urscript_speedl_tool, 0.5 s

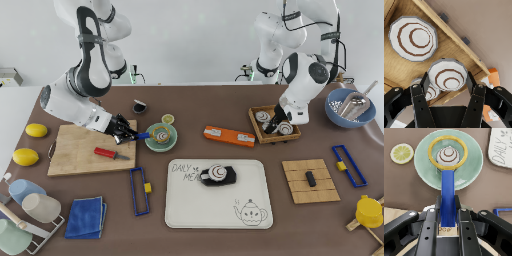R -218 800 536, 60 79 14, 23 0 -97, 20. L 337 839 610, -16 98 11, -59 0 -80, 64. Camera 891, 1 81 58, 100 -1 0

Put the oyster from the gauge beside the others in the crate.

speedl(in_tool([0.000, 0.000, 0.000, 0.00, 0.00, 0.00]), a=5) # right
rq_move(254) # right
speedl(in_tool([0.004, 0.000, 0.021, 0.00, 0.00, 0.00]), a=5) # left
rq_move(188) # left
